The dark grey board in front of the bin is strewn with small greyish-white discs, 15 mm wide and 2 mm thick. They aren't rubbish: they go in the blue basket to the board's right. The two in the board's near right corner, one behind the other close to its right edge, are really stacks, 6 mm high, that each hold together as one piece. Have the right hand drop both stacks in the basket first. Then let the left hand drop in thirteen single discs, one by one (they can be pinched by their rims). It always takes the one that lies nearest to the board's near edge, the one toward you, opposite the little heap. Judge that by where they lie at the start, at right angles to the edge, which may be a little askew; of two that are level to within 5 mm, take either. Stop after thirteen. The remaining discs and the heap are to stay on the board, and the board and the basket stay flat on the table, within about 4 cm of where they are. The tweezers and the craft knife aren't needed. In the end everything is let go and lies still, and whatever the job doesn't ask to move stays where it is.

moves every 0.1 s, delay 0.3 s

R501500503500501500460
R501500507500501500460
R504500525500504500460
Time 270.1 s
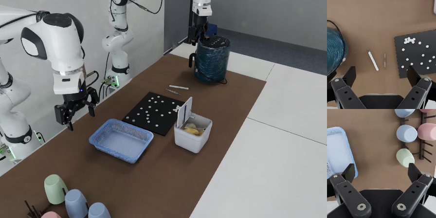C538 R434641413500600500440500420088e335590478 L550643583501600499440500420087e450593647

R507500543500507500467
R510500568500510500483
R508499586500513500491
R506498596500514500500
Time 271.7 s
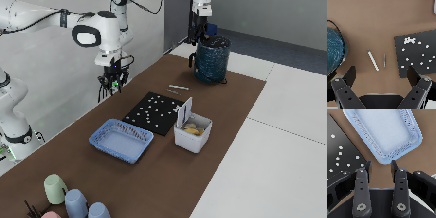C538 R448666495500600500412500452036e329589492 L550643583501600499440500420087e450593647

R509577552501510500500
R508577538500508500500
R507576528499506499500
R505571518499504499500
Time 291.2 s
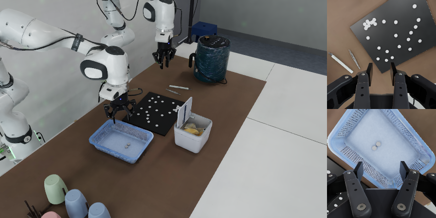C538 R454687472500600501405500470071e339591486 L500670559500600501414501448033e430589654

R447441449 L451574490498511500500
R449455449 L464575492498508500500
R450467449 L473577492499506501500
R452484450 L483572495499503501500
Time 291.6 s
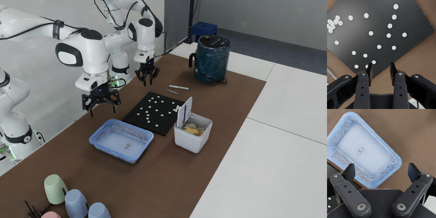C538 R436664454499600501405500469088e323589490 L477696553501600501407501464033e427589653

R454495450 L490565496
R457503454 L496548497
R458506458 L499532498
R463507464497501501500 L500516499
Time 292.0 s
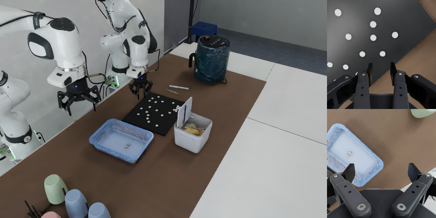C538 R422654440501600503405502470088e315589491 L470717551499600500405499469033e431590647

R466506469496500501500 L500506499
R473505476496500501500
R477505480496500501500
R483505485496500501500
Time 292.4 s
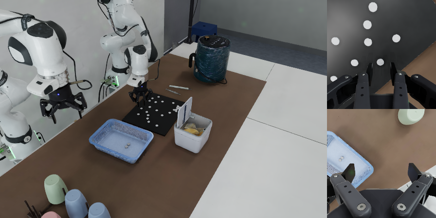C538 R413654430502600505405503470088e312589492 L470725551498600500405498470033e435591642

R486505488496500501500
R488505490496500501500
R490505491496500502500
R490505491496500502500 L499500502
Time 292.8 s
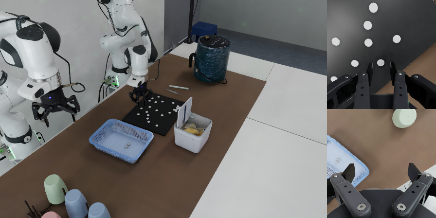C538 R410654427502600505405503470088e310589492 L470725551499600500405499469033e435591642

R490505491496500502500 L500500503
R492504494497501501500 L500500503
R495503496 L500499502
R499501498 L501498501
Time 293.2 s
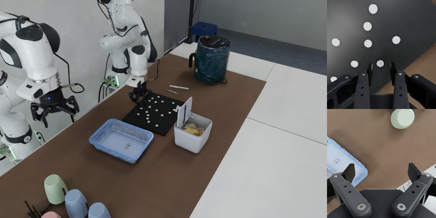C538 R408655425500600503405501470088e310589492 L470725550500600500405500469033e435591642

R502500499 L501498501
R503500500 L501498501
R503500501 L501498501
R503500501 L501498501
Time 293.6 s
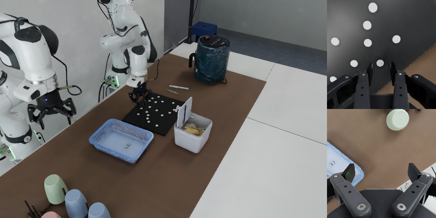C538 R406655424500600502405501470088e309589493 L470726551500600500405500469033e435591642

R503500501 L500498501
hold
hold
hold
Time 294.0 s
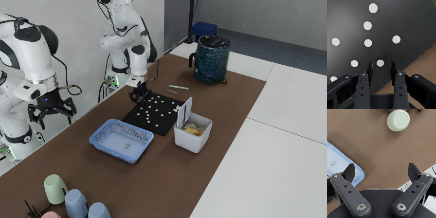C538 R407655424501600501405501470088e308589493 L470725550500600499405500469033e435591642

hold
L500501501
L501501500
L501504500
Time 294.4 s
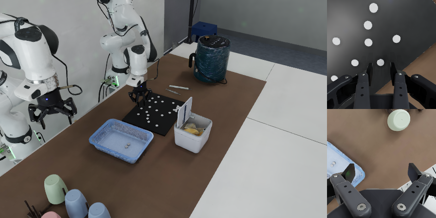C538 R407655425501600501405501470088e308589493 L470725551501600499405500469033e435591642

L501508500
L501512500
L502515499
L502515497
L502514496
L502513495
L502513494
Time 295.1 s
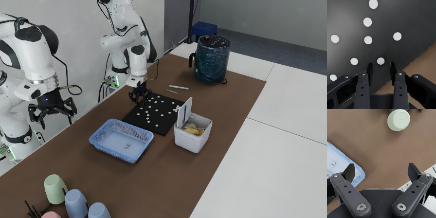C538 R407655425501600501404501471088e308589493 L470727552501600500405501469033e435591642

L503512494
L503513494
L503513494
L503513494
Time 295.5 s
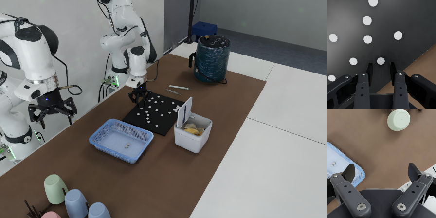C538 R407655425501600501404501470088e308589493 L470728552501600500405501469033e435591642

L502512494
L502511494
L502510494
L503509494
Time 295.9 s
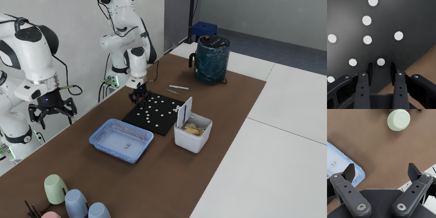C538 R407656425500600502404501470088e308589493 L470729552501600500405501469033e436592641

L503509494
L502509494
L502507495
L502503495
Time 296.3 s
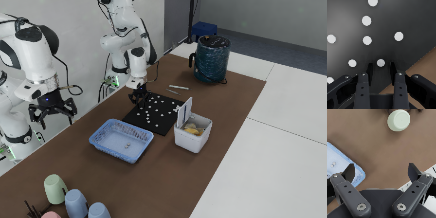C538 R407655424501600501404501471088e309589492 L470730552501600500405501469033e436592641

L501502496
L501502497
L501502497
L500502498
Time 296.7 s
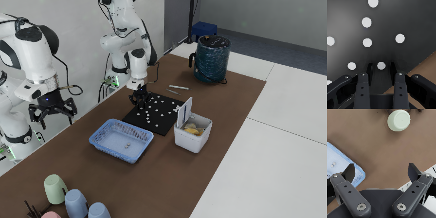C538 R407655424501600501404501471088e309589492 L470731552501600499405501469034e437592640

L500502499
L500500500
hold
hold
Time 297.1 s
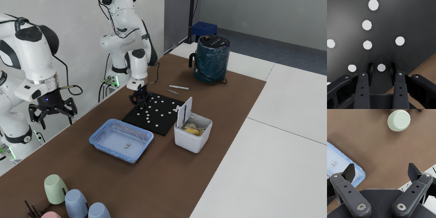C538 R407655424501600501404501471088e309589492 L471731551501600499405500469034e438593639

hold
hold
L499500502500500500466
L499500501500500500466
L499500502500500500466
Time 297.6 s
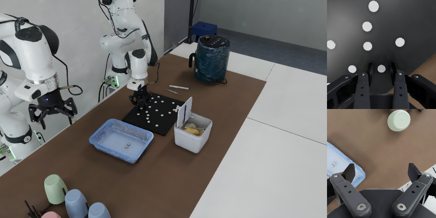C538 R407655424501600501404501471088e309589492 L471731550501600499405500469034e438593639

L498498503500500500481
L498495503500500500487
L498495503500500500487
L498495503500500500487
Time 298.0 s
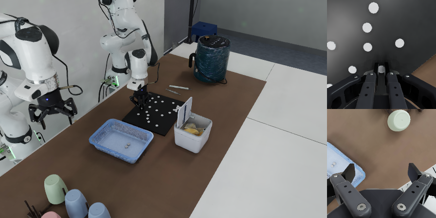C538 R407655424501600501404501471088e309589492 L471731550501600499405500469013e438593639

L498495503
L498495503
L498495503
L498495503
L498491503
L498488503
L496471499
L495454494
L487440477
L479433461
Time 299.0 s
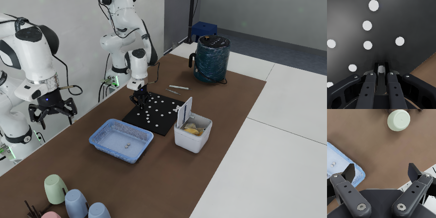C538 R407655424500600502404501471088e309589492 L471730551500600500405500469013e437592640

L468445440
L460462424
L457483414500500502490
L459499408
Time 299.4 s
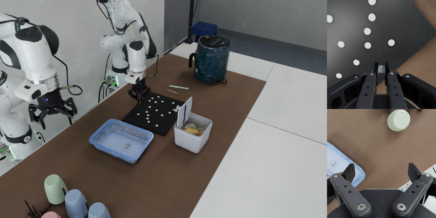C538 R407655424500600502404501471088e309589492 L468715545502600500405502469013e433591643

L463509406
L467513407
L471514414
L474512421
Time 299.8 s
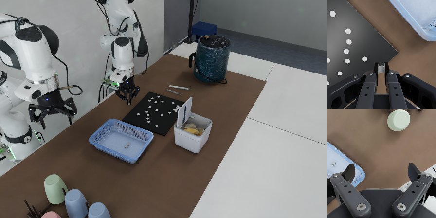C538 R407655424500600502404501471088e309589492 L455705525502600499405502469013e435594636

L479519434
L482525444
L488533457
L492539466
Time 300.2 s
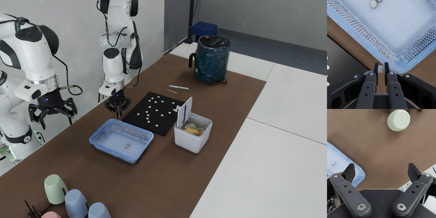C538 R407655424500600502404501471088e309589492 L445708503500600500405500470013e441603618

L497533475
L499524480
L501513484
L501505486
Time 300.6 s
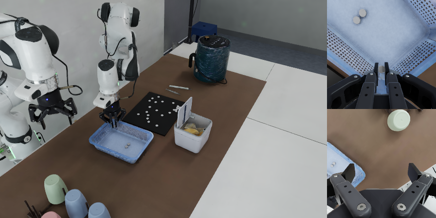C538 R407655424500600502404501471088e309589492 L440718493499600502405500469013e443613607

L501501488
L501501489
L501502490
L501502490
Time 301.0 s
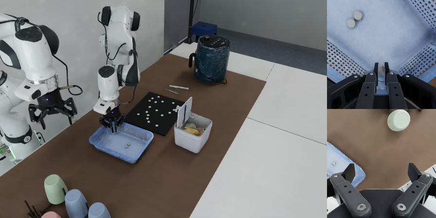C538 R407655424500600502404501471088e309589492 L440721491499600502405499469013e444616604

L500503491
L500503493
L500503496
L500502498
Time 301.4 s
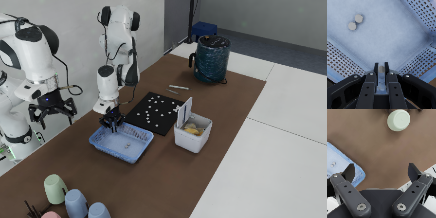C538 R407655424500600502404501471088e309589492 L441721490500600501405500469013e443616604

hold
hold
hold
hold
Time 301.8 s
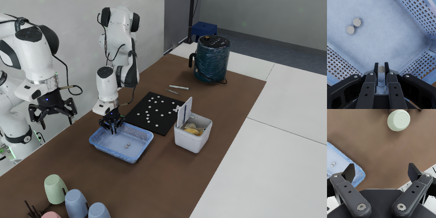C538 R407655424500600502404501471088e309589492 L441722489500600500405500469013e443617603

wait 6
L500496501501500500517
L500493501501500500517
L502481504501501500517
L503469508501501500510
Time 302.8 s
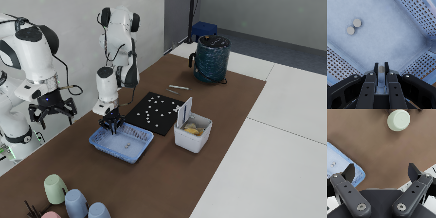C538 R407655424500600502404501470088e309589492 L441722488500600500405500469013e443617603

L510463526
L517461543
L527471567501503501500
L533482587502504502500
